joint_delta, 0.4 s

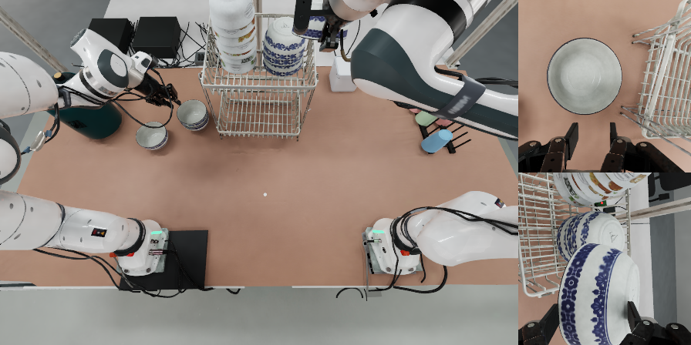R joints 34 -13 15 -100 -33 115 -28, 469 -143 601, 70 -1 -72, 72 -7 69, 76. L joints -9 0 1 -131 -31 136 8, 537 393 228, 10 -39 -92, 10 -91 40, 39. Camera -55 18 936, 36 1 -93, -1 -100 -2

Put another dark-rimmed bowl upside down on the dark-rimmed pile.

R487541486468422662481460 L501603510591640494380501
